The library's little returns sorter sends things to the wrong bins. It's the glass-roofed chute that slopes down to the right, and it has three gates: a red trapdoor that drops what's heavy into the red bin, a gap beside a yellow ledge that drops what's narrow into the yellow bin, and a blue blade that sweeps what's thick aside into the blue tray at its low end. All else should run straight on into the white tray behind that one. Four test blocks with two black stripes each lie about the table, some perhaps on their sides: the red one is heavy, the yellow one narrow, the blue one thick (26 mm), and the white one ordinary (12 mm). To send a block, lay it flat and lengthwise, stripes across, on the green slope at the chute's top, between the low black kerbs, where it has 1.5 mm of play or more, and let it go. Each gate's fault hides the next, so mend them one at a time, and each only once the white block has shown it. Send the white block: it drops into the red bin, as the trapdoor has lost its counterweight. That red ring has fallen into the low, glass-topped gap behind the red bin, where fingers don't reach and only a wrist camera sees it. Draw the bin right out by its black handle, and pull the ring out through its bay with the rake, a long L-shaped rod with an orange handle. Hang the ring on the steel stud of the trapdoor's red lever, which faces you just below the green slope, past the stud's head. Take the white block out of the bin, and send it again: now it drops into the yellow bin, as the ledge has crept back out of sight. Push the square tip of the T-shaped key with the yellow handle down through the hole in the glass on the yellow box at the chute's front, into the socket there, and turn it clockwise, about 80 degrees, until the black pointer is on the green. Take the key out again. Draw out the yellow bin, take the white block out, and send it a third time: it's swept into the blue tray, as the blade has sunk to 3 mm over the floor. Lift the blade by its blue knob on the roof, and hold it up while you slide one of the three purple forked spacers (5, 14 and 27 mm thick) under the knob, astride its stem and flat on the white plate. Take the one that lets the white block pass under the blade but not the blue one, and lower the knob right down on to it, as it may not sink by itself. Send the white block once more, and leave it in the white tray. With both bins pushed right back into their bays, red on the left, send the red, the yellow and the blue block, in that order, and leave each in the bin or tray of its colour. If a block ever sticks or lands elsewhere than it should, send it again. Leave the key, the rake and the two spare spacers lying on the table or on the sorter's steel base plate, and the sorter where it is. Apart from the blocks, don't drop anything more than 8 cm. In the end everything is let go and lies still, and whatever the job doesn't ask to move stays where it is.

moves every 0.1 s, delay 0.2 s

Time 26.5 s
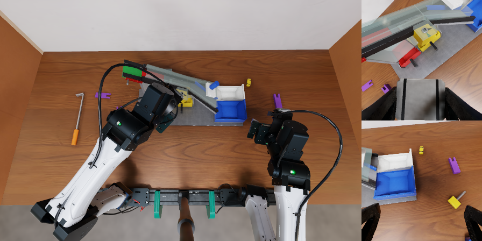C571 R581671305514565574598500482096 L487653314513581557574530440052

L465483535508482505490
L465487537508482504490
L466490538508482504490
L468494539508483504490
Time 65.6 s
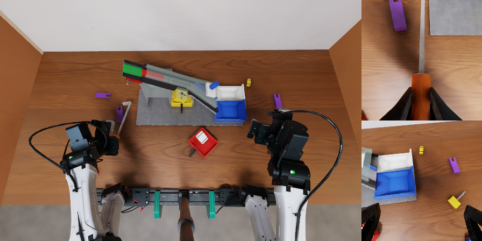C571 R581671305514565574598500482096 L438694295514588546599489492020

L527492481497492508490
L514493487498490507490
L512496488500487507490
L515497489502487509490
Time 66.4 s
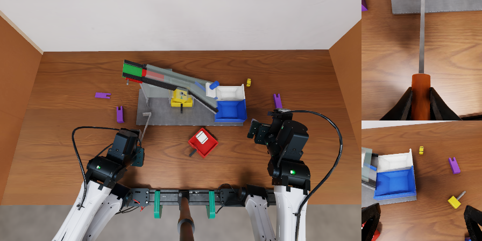C571 R581671305514565574598500482096 L461693283509592538599495488020

L520510498512487509490
L509504504512486506490
L507507512517486503490
L510513516521489502490
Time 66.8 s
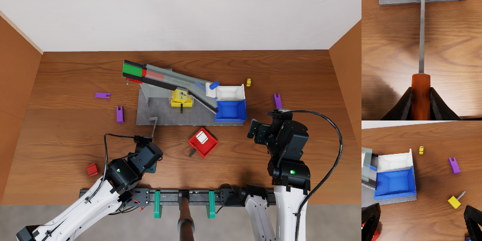C571 R581671305514565574598500482096 L470698279502592540599503490020

L514518515521492503490
L509521519522492502490
L507522524524493500490
L501513523522495500490
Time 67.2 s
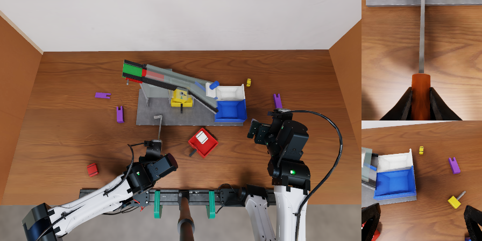C571 R581671305514565574598500482096 L477705280501587550600503494020

L496509527518496502490
L498505534516497502490
L498503540512497504490
L493501540508498508490
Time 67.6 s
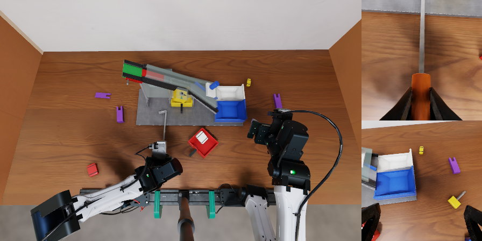C571 R581671305514565574598500482096 L483715286506576564600495497020

L492498529506499508490
L497496526504500506490
L503494526504500504490
L504493524504500503490
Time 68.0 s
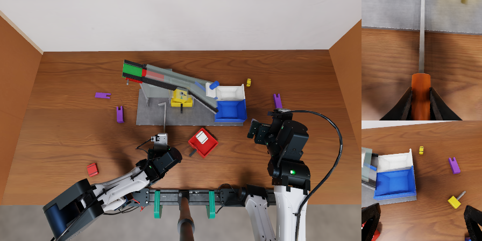C571 R581671305514565574598500482096 L483718296503573568600497499020

L505494521504500502490
L505495519503500501490
L505495518503499501490
L504495515
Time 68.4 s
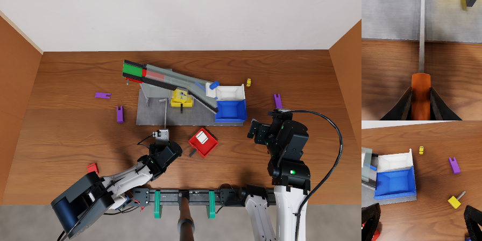C571 R581671305514565574598500482096 L484719301502572569600499498020

L504496514
L503496514
L503497514
L503497513
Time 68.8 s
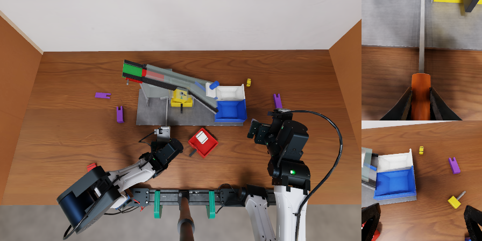C571 R581671305514565574598500482096 L485720305502571570600499499020

L502496510
L501496508
L500495507
L500495507
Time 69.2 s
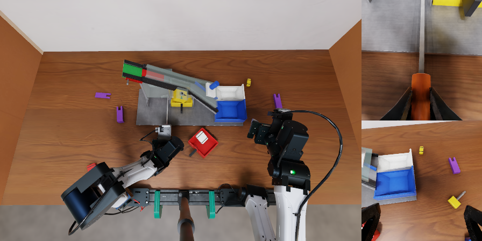C571 R581671305514565574598500482096 L486720307501571571600499499020

L500495507
L500495506
L500496505
L500496504
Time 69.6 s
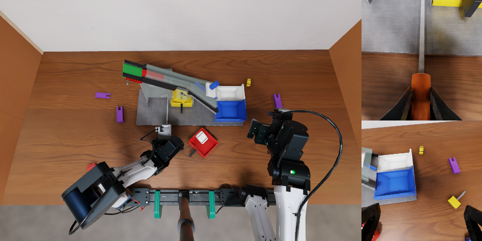C571 R581671305514565574598500482096 L486720307501571571600499499020

L500497503
L500497502
L500497502
L500497502
